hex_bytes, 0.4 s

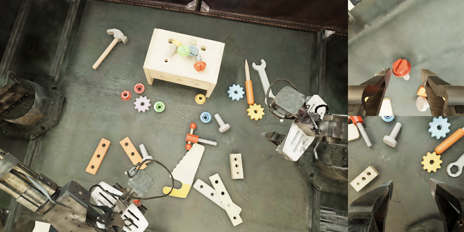R 250 568 101, -35 91 23, 57 1 82, 55. L -119 661 -89, 15 98 16, -77 2 64, 48. Camera 695, 0 98 22, 100 0 0

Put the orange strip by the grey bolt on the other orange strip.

8008008008008008000006CA9AE6C49257C9CBD215
